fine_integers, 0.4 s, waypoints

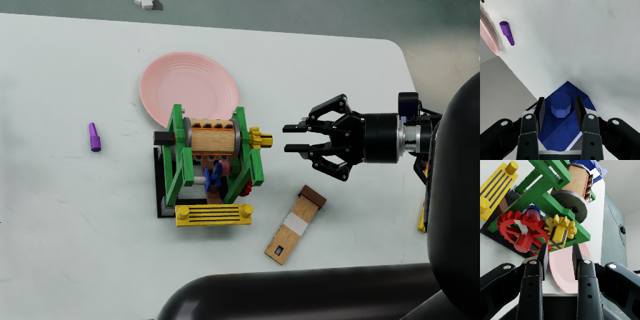R 374 -130 182, 29 81 -52, 68 21 70, 30. L 428 369 50, 63 -50 -60, -14 69 -71, 42. Camera 3 203 857, 42 -30 -85, -15 -95 27
37446,-13008,18176,-12022,-23341,-14714,3005,42756,36927,4975,-5155,23424,-9247,4173

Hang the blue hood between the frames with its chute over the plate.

37471,-13031,18171,-12111,-23316,-14720,2966,43183,36527,4414,-5168,23444,-9234,748
